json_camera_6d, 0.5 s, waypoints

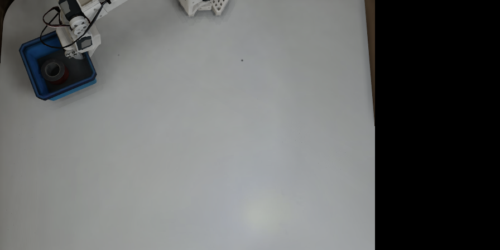R -205 -128 686, -17 25 95, 90 -36 25, 2. Camera 713, -1 -18 -98
{"arm": {"position": [-0.205, -0.128, 0.686], "rotation": [-0.406, -0.899, 0.164, 0.898, -0.360, 0.252], "gripper": 0.002}}

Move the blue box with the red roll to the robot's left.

{"arm": {"position": [-0.078, -0.055, 0.671], "rotation": [-0.822, -0.560, 0.108, 0.563, -0.765, 0.314], "gripper": 0.000}}
